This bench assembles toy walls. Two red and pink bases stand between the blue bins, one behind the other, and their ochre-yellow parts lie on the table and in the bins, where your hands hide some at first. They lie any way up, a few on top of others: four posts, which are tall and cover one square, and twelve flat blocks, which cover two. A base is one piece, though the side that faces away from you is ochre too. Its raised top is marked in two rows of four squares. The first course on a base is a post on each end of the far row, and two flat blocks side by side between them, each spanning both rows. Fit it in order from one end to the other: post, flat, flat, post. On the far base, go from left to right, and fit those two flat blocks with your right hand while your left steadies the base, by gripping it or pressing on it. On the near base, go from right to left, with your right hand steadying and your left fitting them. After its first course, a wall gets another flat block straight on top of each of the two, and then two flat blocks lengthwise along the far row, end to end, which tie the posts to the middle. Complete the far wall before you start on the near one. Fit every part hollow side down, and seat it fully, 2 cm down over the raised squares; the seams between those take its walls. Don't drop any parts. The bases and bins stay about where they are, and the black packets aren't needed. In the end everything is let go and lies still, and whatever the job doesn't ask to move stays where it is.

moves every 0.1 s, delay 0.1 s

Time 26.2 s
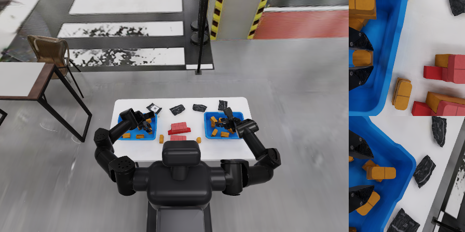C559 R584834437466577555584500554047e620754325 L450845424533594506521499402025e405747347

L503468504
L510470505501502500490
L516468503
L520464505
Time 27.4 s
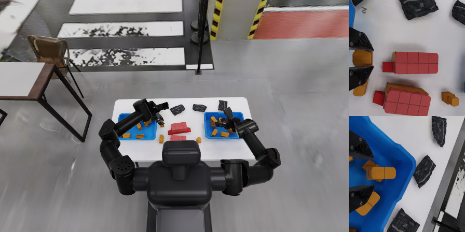C559 R584834437466577555584500554047e620754325 L477823429534594505517499402025e415743357

L527498508
L534498506
L522499505
L516500505
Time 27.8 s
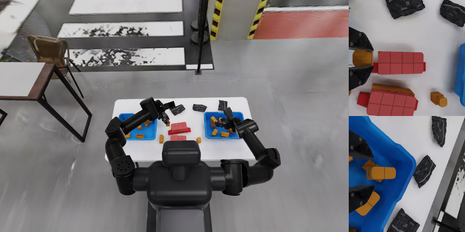C559 R584834437466577555584500554047e620754325 L489823431534594505516500401025e423743360

L514500505500501500490
L514500504
L510500504
L509500503
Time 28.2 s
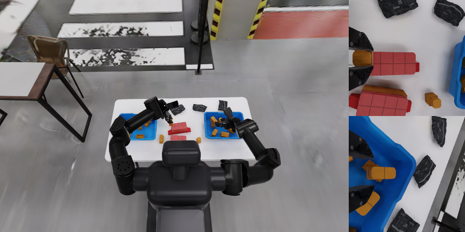C559 R584834437466577555584500554047e620754325 L494824432534594505516499401025e427744362

L507500503
L505502502
L503504502
L502505502
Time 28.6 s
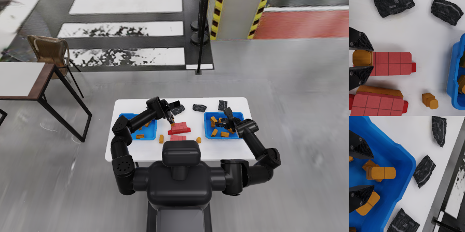C559 R584834437466577555584499554047e620754325 L496825433534594505516500401025e430744363

L502505500
L501503500
hold
hold
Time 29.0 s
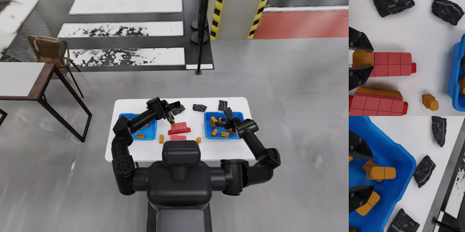C559 R584834437466577555584499554047e620754325 L496826433534594505516500401025e431745363

hold
L501502500
L501505499
L501506499
L500506499
L500506500
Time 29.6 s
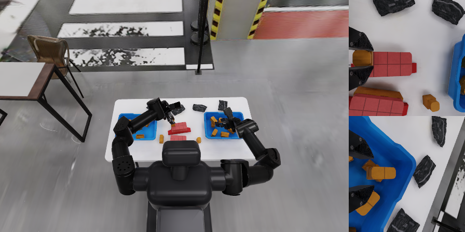C559 R584834437466577555584499554047e620754325 L497828433534594505516500401025e431745363

L500505500
L500504500
L500504500
L500504500
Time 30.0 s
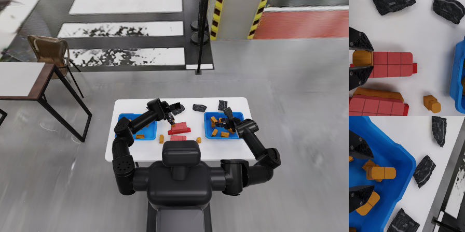C559 R584834437466577555584499554047e620754325 L497830433534594505516500401025e432746362

L500504500
L500505500
L500507500
L500507500
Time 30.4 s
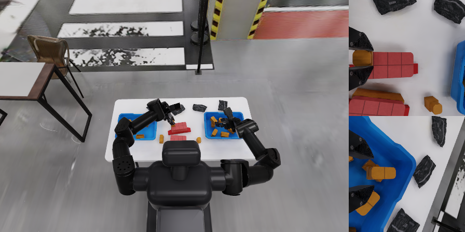C559 R584834437466577555584499554047e620754325 L497832433534594505516500401025e433747362

L500506500
L500506500
L500507500
L499506499
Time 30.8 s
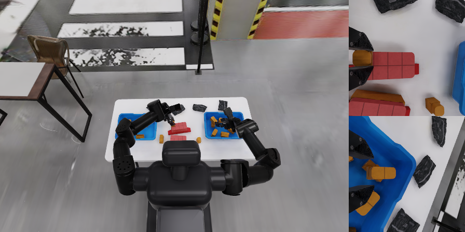C559 R584834437466577555584499554047e620754325 L497834433534594505516500401025e433748362

L499503499
L499503499
L499503499
L499503499
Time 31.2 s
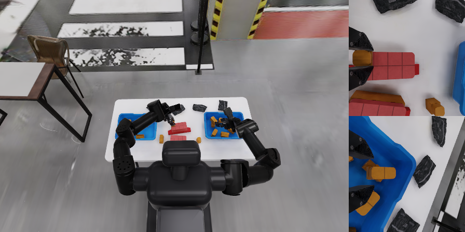C559 R584834437466577555584499554047e620754325 L497834433534594505515500401025e434748362

L500500500
hold
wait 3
R498506505 L499500500500500500514
R495513510 L499500500500500500514
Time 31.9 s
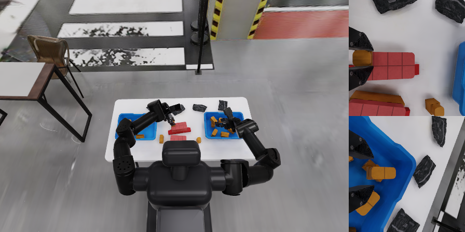C559 R584834437466577555585499553047e620755326 L497834433534594505516500401025e434748362

R491519513 L500500500500500500512
R490521515 L500500500500500500506
R492517512
R495512508
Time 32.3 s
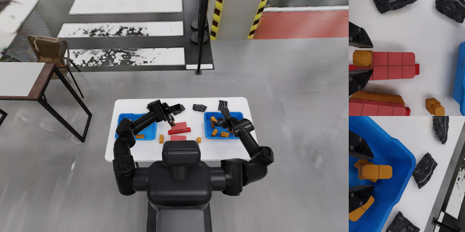C559 R581841442466577555585499553047e614758331 L497834433534594505516500401037e434748362

R499506504499501500460 L500494500
R499502502499500500460 L500489500
R500500501500500500463 L493483494501500498500
R500500500500500500476 L486480488501501496500
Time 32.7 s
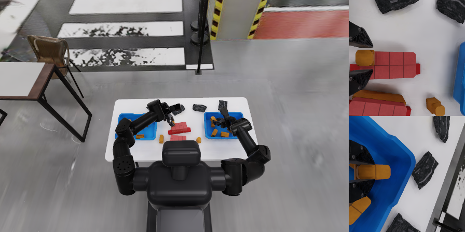C559 R580843444466577554585500553025e611759333 L496832432534594505516500401038e431747361

R499500499500500500476 L478493483502500493468
R499500499500500500476 L479507479502500489468
L480513479501500490476
R500495499 L489521487501500490494
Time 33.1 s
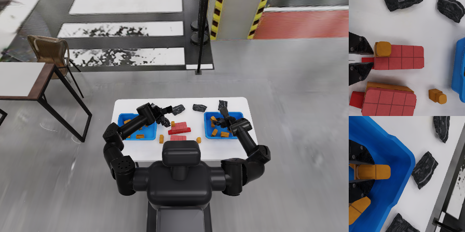C559 R580843444466577554585500553025e612759333 L486832425545589508516500401005e416750353

R500489500 L498529493502501489500
R501489501 L494530495500499492500
R496479500 L494524498499499497500
R491469499501501500490 L499518502500499498500
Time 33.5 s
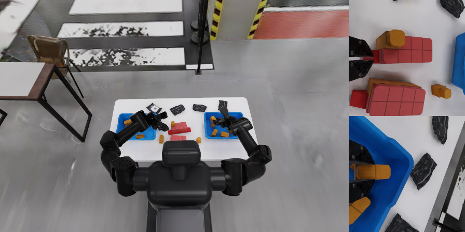C559 R580840443466577554585500553025e613758332 L485841423554584508515500401004e413755347

R492473501 L502512500
R483484497501502500490 L499510499
R473490493500504500490 L500507501
R463488493500503501490 L500507501
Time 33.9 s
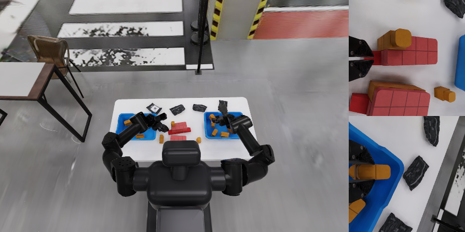C559 R573831442469577556587499549025e614758331 L485846423556583509516500401004e415757347

R462491493500504501490 L500505500
R463494494500505501490 L501502500
R462496492500505501490
R463496493501505501490e475523497
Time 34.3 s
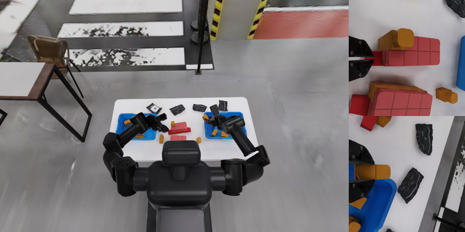C559 R561829439473577557590499544025e609763331 L485847423555583509516500401004e416758347

R462496493501506501490e472524497
R462497492500506501490
R463497492500506501490
R463497493500506501490
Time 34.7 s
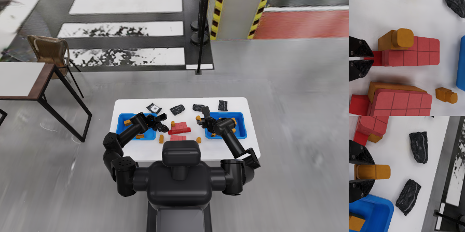C559 R544828436479577560594499535025e597772330 L485847423555583509516500401004e416758347

R462497492500506501490
R463497492500506501490
R463497492500506501490
R463498492500505501490
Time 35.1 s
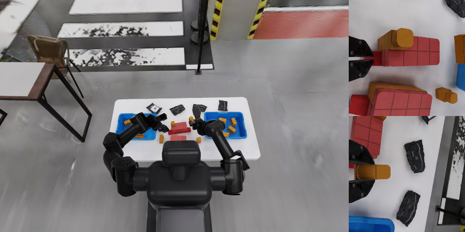C559 R532828433483577562596499527025e585778329 L485847423555583509516500401004e416758347

R462498492500505501490
R465499492500504500490
R468500492499503500490e481502502
R478500495500503500490e492499504
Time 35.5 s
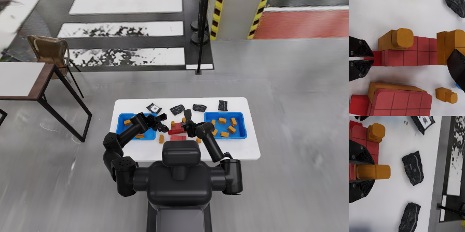C559 R516827430488577563598500519025e572781328 L485847423555583509516500401004e416758347

R482501497
R483502496500501500490
R485501497
R489501498500501500490e503496507
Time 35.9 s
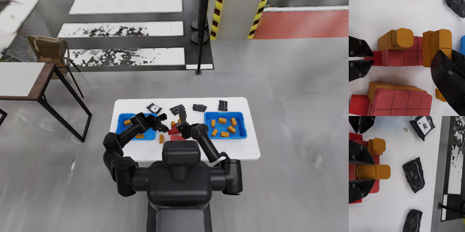C559 R510827428489577563598500518025e570781329 L485847423555583509516500401004e416758347

R491501499e508495509
R495501500
R496503499
R498506500500501500490
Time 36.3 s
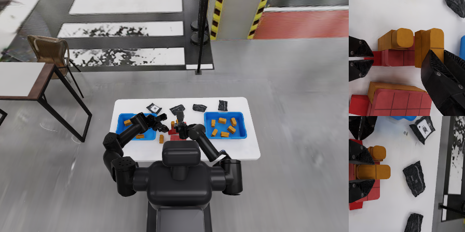C559 R507828428489577563599500517025e570780331 L485847423555583509516500401004e416758347

R498507500e509496507
R497506499e511495508
R502503501
hold
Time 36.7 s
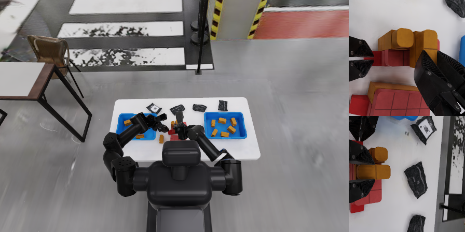C559 R505830427489577563599500516025e572779332 L485847423555583509516500401004e416758347

hold
hold
L503503500
L505507500
L506509500
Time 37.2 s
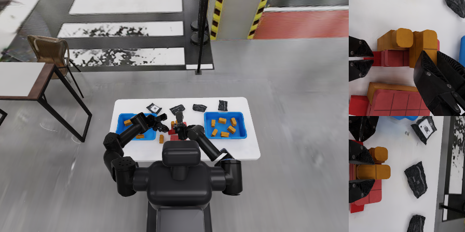C559 R506830427490577563599500516025e572779333 L486848424556583509516500401004e417758347

L503508500
L502507500
L501504500
L501505500
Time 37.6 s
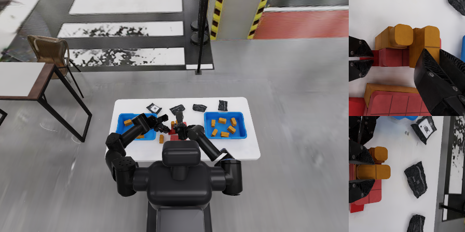C559 R506830428490577563599500516025e572779333 L488851423556583509516500401004e419759348

L500506501
L500507500
L499504500
hold
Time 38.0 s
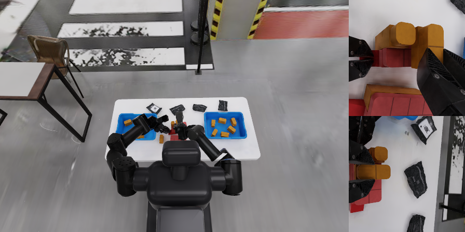C559 R506830428490577563599500516025e572779333 L488853424556583509516500401004e421760348

hold
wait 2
L498502499
L496504498
L496504498
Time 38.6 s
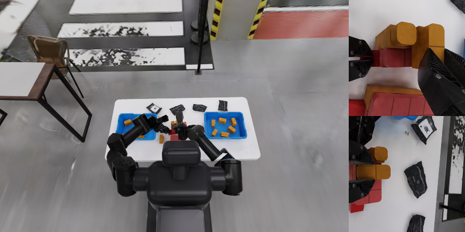C559 R506830428490577563599500516025e572779333 L488853424556582509516500401004e421760348

L496504498
L496504498
L496504498
L496504498
L496504498
L496504498
L496504498
L496504498
R499502500 L496504498
R497504499 L496504498
